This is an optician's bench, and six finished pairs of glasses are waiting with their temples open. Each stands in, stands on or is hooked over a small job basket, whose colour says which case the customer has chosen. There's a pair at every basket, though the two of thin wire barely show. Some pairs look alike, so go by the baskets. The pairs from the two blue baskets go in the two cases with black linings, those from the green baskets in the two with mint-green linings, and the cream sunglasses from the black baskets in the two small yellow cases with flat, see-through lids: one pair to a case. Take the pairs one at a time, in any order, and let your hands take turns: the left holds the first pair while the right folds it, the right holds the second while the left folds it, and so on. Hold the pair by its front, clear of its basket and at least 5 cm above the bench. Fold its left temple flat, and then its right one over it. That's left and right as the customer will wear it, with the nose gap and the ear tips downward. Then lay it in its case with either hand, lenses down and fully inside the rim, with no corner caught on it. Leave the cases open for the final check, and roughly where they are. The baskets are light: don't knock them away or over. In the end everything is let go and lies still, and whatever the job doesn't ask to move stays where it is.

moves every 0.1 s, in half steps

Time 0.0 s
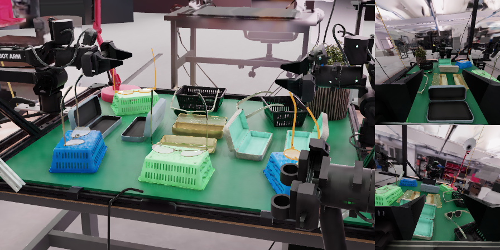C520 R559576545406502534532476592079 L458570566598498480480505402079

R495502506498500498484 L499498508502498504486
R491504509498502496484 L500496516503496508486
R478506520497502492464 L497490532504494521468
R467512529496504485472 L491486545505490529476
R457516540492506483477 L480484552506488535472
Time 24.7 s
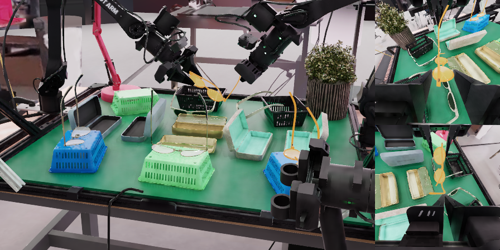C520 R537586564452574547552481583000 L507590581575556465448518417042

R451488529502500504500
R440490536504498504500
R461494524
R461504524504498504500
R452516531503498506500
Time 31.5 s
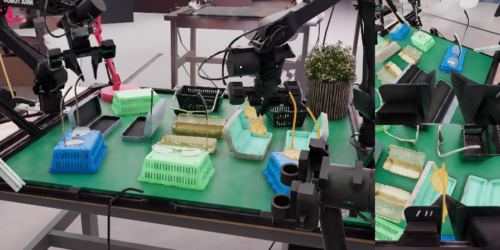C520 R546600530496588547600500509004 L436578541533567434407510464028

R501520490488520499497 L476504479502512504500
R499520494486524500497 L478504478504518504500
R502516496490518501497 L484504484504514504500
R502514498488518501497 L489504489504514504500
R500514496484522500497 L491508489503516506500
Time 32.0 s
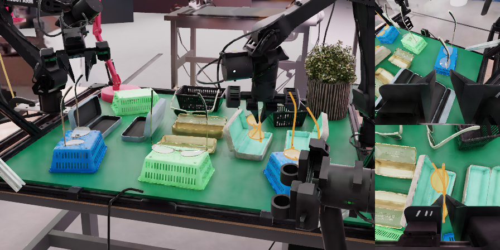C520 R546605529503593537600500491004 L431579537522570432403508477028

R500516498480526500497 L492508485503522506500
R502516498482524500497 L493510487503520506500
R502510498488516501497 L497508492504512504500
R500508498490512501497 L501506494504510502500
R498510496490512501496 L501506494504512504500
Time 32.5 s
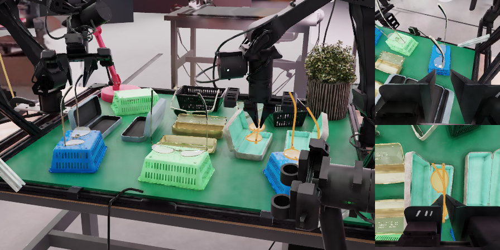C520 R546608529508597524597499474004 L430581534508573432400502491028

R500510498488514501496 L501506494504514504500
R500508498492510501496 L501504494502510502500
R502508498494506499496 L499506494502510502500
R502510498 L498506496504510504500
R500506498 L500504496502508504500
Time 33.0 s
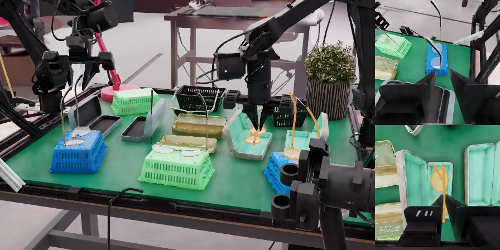C520 R546610528509598518595497468004 L429583533499575433400499501028

hold
hold
hold
hold
R502508500498502500496
R500514502498504500496
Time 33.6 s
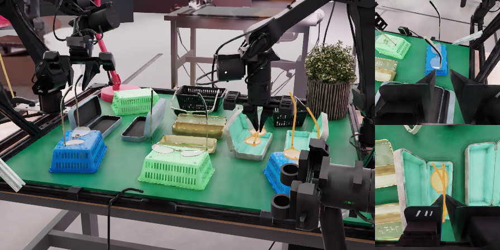C520 R546611528509598518595497467004 L429583532497574433400498502028

R500518500
R500518500
R502518500
R500510500
R500508498
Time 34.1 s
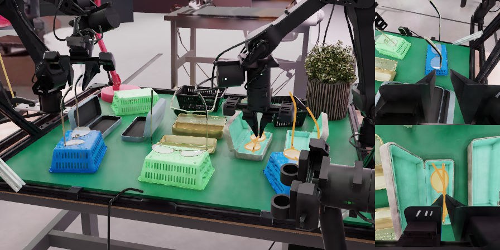C520 R546615529510598517594497466004 L429583532498574433400498502028

R500508498
R500510500
R500510502
R502508500
R500508500
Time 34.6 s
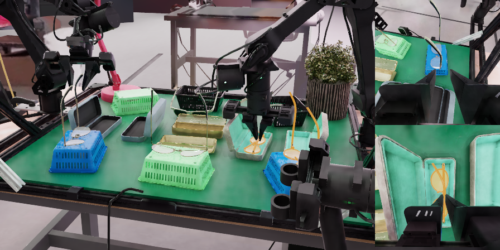C520 R546617529510598517594497466004 L429583532498574433400498502028

R500504500500500498514
R500502500500500498512
R502500500500500500509
hold
hold
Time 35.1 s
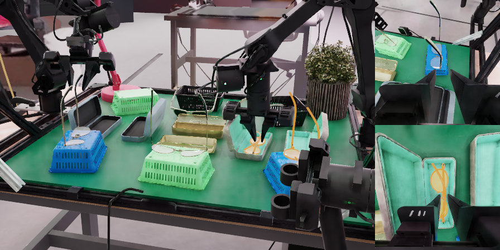C520 R547617529510598517594496466014 L429583532498574433400498502028

hold
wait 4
R500494500 L501504494
R500486500 L503508490
R498468500 L502516484
R502454498 L502518482500498498500
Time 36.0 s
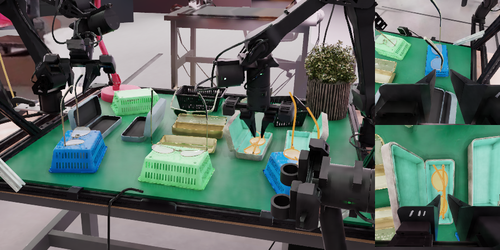C520 R546613529509598517594497466014 L430585530498574433400499502028

R506444499 L502516484
R510448499 L503510490
R510456499 L501508494
R506476499 L498506496
R506480499 L498506496
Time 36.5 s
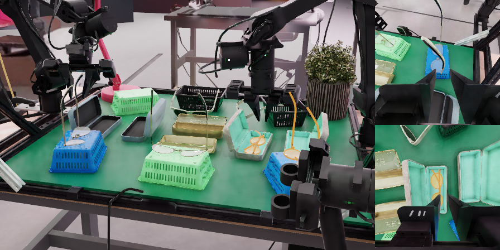C520 R548603528510598517594497467014 L430587528499575433400500501028

R506480499 L500506496
R506478499 L500506496
R506482499 L500506496
R504488500 L498504498
R502492500 L498506496
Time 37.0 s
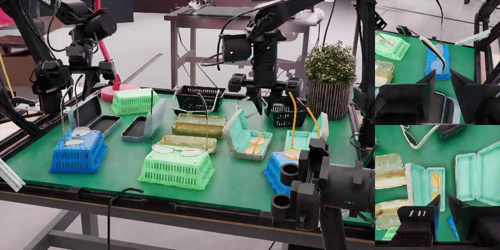C520 R549599528509598518594497467014 L430588527499575433400500501028

R502492498 L499510494
R504490498 L501510494
R502494498 L501510494
L499508494
L499508494
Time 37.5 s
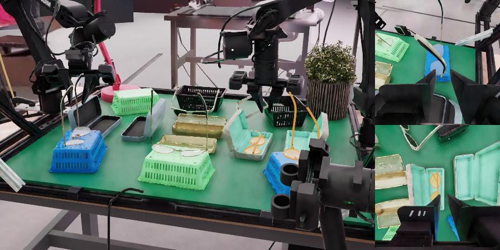C520 R550597528509598518594497467014 L430590525499575433400500501028

L500504498500500500472
L500502500500500500472
L498502500500500500484
hold
hold
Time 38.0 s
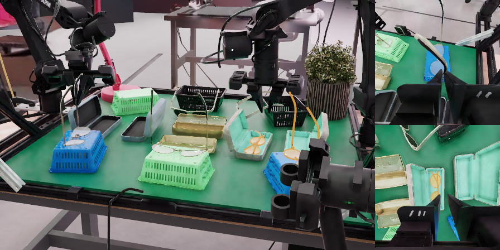C520 R550597528509598518594497466014 L430590525499574433400500501003

hold
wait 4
R494498503502498500513 L500486502
R487496507504496502513 L502472502
R473490509508490505530 L520458516496496496497
R463488510511486507523 L537452534493494493497
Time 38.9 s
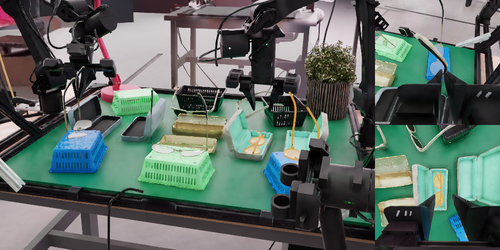C520 R547596529508598520595499469036 L431586526500574433400499499003

R467490510510488505513 L535462534492494495497
R466488512510488505516 L537474534492494495497
R461486512511486507515 L546484543494492495497
R456484513513486507509 L553488552494492495497
R454484515513484507500 L553490552495494493497
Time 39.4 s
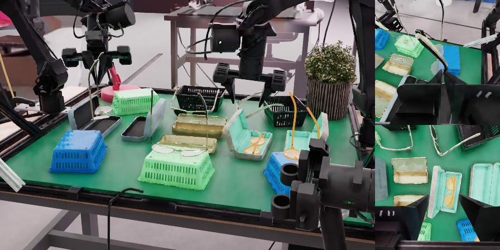C520 R537593532498595531598508482063 L443580538508570429400503492003

R454486517513484507500 L553490552495494493497
R454484515515484508500 L553490552492494495497
R456486515515486506500 L553492552492494495497
R456488515515486506500 L553494552494494495497
R458488516513486505500 L553494552497496494497
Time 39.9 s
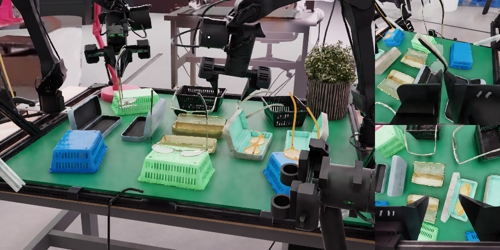C520 R526590536488590541599515496063 L456578551515566426401507486003

R458490518516486504500 L553496554494496495497
R460492518516486504500 L553496554494494495497
R462492518516484504500 L553496554494494495497
R464492518516484504500 L551500554496494496497
R464494520516486504500 L550504556496494496497
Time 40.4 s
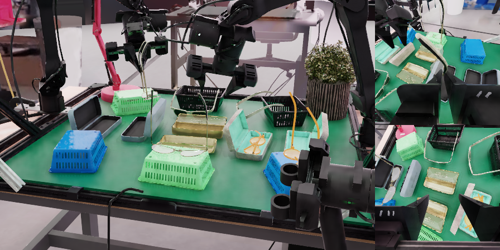C520 R516588541479584550598517511063 L469578565520562424402509481003

R466496516516488504500 L547504551496496496497
R470500519518486502500 L549508552497496494497
R472500521520484500500 L551510554497496494497
R480500514516488500500 L538506540496496496497
R487502513518488500500 L534506538496496496497
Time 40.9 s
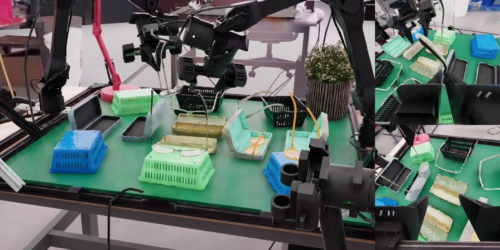C520 R510588545472576559595516525063 L480581577525559423403512477003

R489502513520488500500 L534508538496496496497
R491504511516490500500 L527508531
R493502509516490500500 L522506522498496496497
R493502511520488498500 L522504520498496496497
R495500508516490498500 L514502516
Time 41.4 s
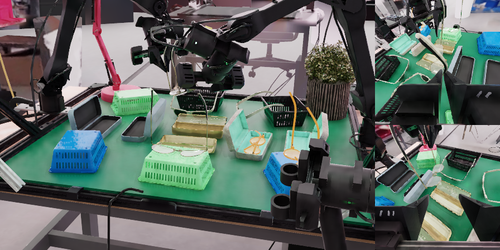C520 R508589548466567566593511536063 L485583583529556423404514474003

R495500506517490496500 L511500511498498498497
R495504510521490496500 L511502511498496496497
R495506513527488495500 L514504516498496496497
R495504512527490495500 L515502514
R495500506517494496500 L509500509498498498497
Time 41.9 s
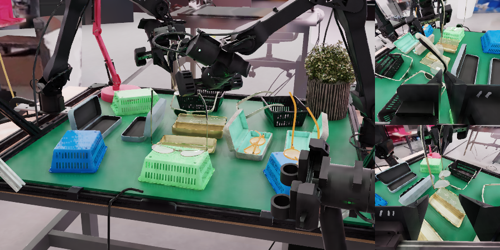C520 R506590550462555574589501546063 L488584586532555423405515472003

R497500506515496496500 L507500507
R497502508515496496500 L507502507
R495502508517494496500 L509500509500498496497
R498502504512496497500 L507500507
R500502504511496495500 L505502507
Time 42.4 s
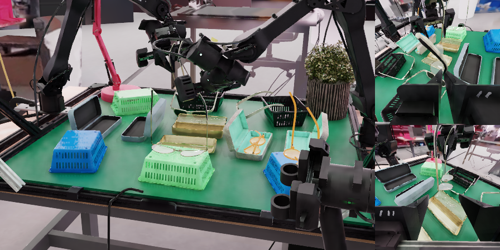C520 R505590552460547579587492549063 L489584588534554423406517470003

R498504504513496493500 L507500507
R498502504511498495500 L506500505
hold
hold
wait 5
R499504510504504500500
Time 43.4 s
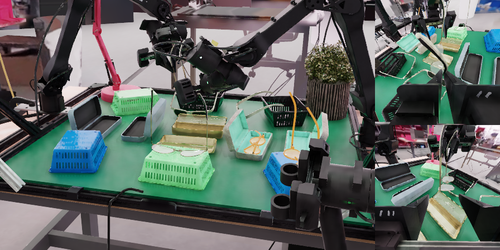C520 R505591553460543581586486550063 L490584588534554423406517470003

R496510520508510501500
R493512527512514503500
R493512529512514501500
R494506519508510501500
R496504516506508501500
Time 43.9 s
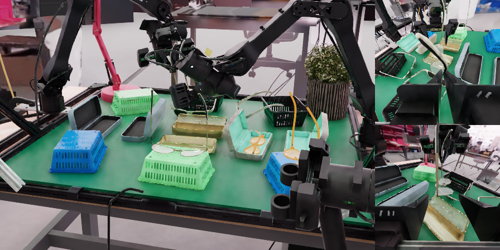C520 R504594559468536588590483540063 L490584588534554423406517470003

R496504516506508501500
R494504515506508501500
R494504515506508501500
R497500510504504502500
R499500508504504500500
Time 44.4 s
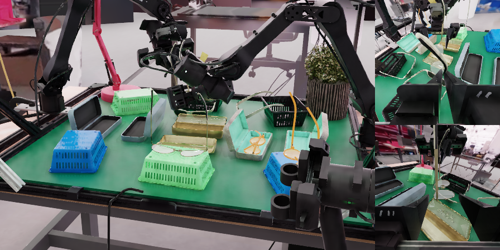C520 R503595562473532591592482534063 L490584588534554423406517470003

R499502508
R497500510504504500500
R497502506
R497500508504504500500
R499500510
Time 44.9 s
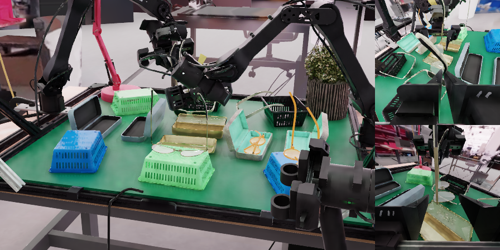C520 R503595564476529592593481531063 L490584588534554423406517470003

R497500508504504500500
R500502504502502500460
R500500500502502500460
R500500500500500500460
R498498500500500500460
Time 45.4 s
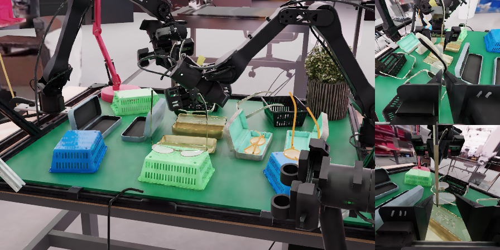C520 R503596565477528593594481529044 L490584588534554423406517470003

R500498500500500500460
R498498500500500502460
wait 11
L498496504500500500514
L497492510500500498510
L492484517502502498507
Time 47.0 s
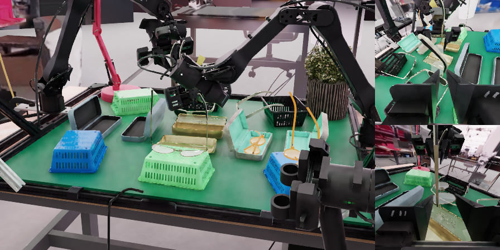C520 R502595565477528593594481529044 L490583589534554423406517470013

L488476521
L480476520518498504500
L476478518531494509500
L476478514537492510493
L477476510537492510493
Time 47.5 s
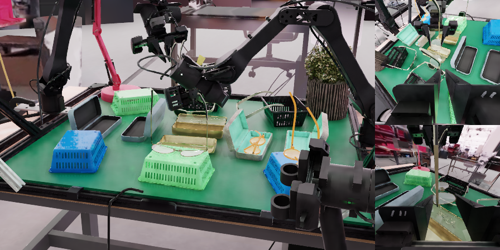C520 R502595565477528593594481529044 L484577594533570437406518471006

L476474497537492512491
L481474486537490512500
L494476465537490512500
L503476450537492512500
L515480439527494509500
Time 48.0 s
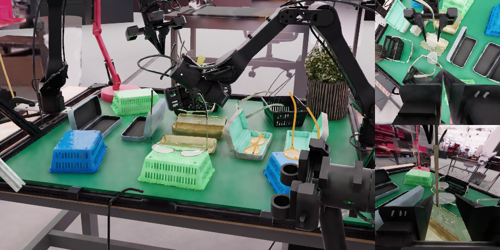C520 R502595565477528593594481529044 L482571586527590465406517471000

L519486436519496506500
L518490442514496503500
L521492440512496503500
L523496436510496503500
L518496442510498503500
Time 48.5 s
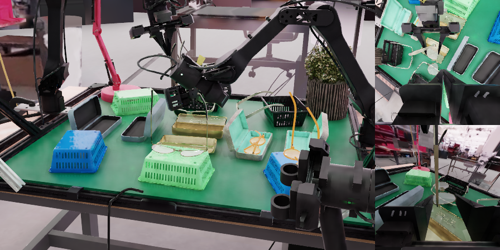C520 R502595565477528593594481529044 L487569570525594477406518471000

L516492441508498503500
L517490437508498503500
L511494451
L523494470
L534490480
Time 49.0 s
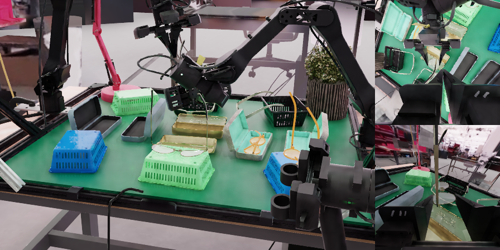C520 R502595565477528593594481529044 L492567559524595481406518471000

L535506478
L532526483
L515532514
L497532542
L492542551
